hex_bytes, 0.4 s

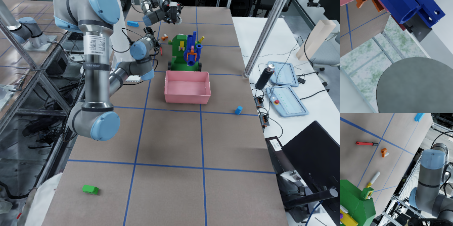R -88 610 1002, 22 31 93, -44 -81 38, 48. L 37 552 1085, 32 6 -94, 76 -62 22, 36. Camera 1012, 0 82 57, 100 0 0

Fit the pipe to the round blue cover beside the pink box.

80080080080080080075E7F87F57F580880780EFED
